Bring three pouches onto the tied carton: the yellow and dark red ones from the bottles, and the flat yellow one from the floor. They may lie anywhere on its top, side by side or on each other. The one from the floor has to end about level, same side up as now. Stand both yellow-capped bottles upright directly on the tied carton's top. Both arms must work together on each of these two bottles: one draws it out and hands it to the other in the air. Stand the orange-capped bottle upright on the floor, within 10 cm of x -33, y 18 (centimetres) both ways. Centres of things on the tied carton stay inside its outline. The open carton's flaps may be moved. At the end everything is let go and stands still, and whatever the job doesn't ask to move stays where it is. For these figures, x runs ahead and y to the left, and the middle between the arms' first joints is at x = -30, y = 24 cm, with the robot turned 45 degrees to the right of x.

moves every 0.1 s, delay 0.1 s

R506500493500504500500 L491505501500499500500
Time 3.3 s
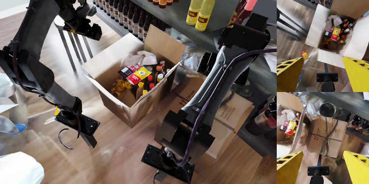C555 R570614349522588543590498457093 L446617407517590540591501458093

R511500487500507500500 L482510502499498500500
R517499479501512500500 L471515502499497500500
R520499474501514500500 L465515502500498499500
R519499471501515500500 L466514501501499499500
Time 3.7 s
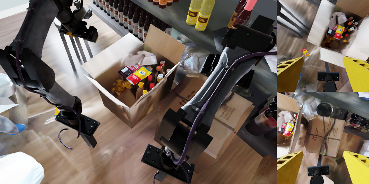C555 R574615345525588540587498450093 L438622408513592537593501464093

R518497471502515499500 L468513501502501498500
R516495470502515499500 L470513501503502498500
R517495470502515499500 L469514502503501498500
R510495478502511499500 L480508502503503498500
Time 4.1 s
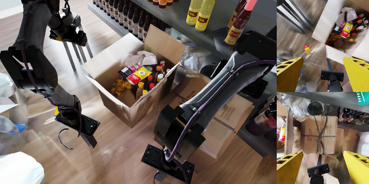C555 R582615337531588536577498437093 L425629408510593535595501470093

R510495479502511499500 L480507503503503498500
R511495477502512499500 L477510504503503498500
R516495472502515499500 L469517503501500498500
R511495479502512499500 L479515503
